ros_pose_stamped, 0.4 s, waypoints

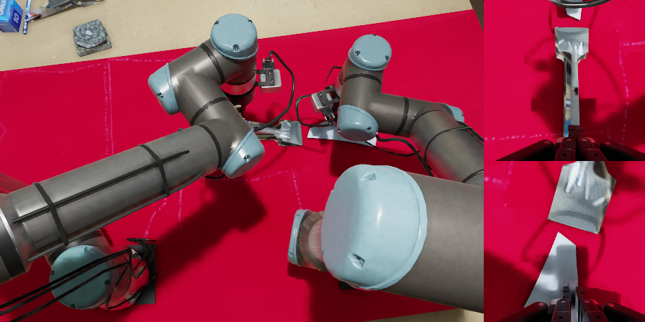R 366 -273 41, 0 0 -100, 97 25 0, 9. L 350 -16 144, 0 0 -100, -100 0 0, 1. Camera -14 -5 945, 30 -1 -95, -7 -100 -1
right_pose: {position: {x: 0.3664, y: -0.2732, z: 0.0411}, orientation: {x: -0.610, y: -0.792, z: 0.001, w: 0.002}}
right_gripper: {position: 0.0087}
left_pose: {position: {x: 0.3502, y: -0.0157, z: 0.1441}, orientation: {x: -0.706, y: 0.708, z: 0.003, w: 0.001}}
left_gripper: {position: 0.0006}

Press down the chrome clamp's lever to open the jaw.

right_pose: {position: {x: 0.3671, y: -0.2721, z: 0.0414}, orientation: {x: -0.612, y: -0.791, z: 0.001, w: 0.001}}
right_gripper: {position: 0.0000}
left_pose: {position: {x: 0.3493, y: -0.0114, z: 0.1422}, orientation: {x: -0.703, y: 0.711, z: 0.002, w: 0.000}}
left_gripper: {position: 0.0002}
